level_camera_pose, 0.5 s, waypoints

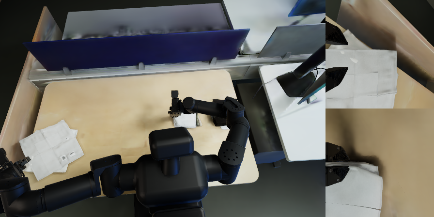R 79 1242 579, -1 98 20, 100 0 1, 9. L -819 1106 225, -39 82 42, 79 6 60, 43. Camera 1289, -1 89 46, 100 1 0
R520810395499598520600500501009 L295777306461582542579506560043

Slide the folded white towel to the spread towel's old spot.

R515802393499598520600500503000 L295776306461582542579506560044
